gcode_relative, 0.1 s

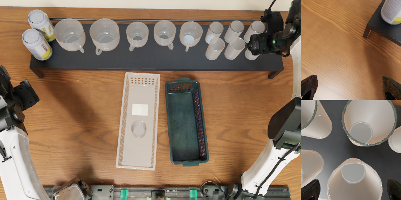R 501 -346 168, 41 9 -91, 19 -98 -1, 73. L 290 427 220, 54 33 -77, 52 -85 0, 70. Camera 45 52 928, 31 -2 -95, 0 -100 3

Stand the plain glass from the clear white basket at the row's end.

T1 G91 G1 X-6.1 Y8.6 Z5.3 A-0.2 B-0.2 C-0.2 S73.8
T2 G91 G1 X0.0 Y0.0 Z0.0 A0.0 B0.0 C0.0 S71.3
